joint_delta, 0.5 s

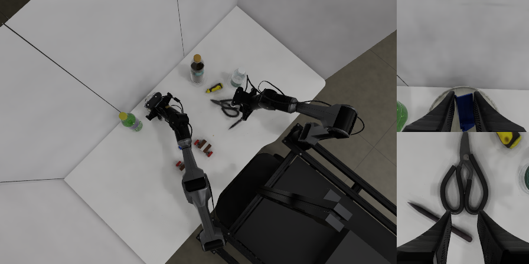R joints 19 83 -52 1 44 -6, 300 -203 86, 30 13 -95, 38 -92 0, 29. L joints -34 141 -130 45 42 -56, 608 56 98, 81 4 -59, 4 -100 -2, 21. Camera 245 132 1233, 10 -10 -99, -73 -69 0

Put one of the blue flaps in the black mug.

R500500500500500500499 L501510491496507503496
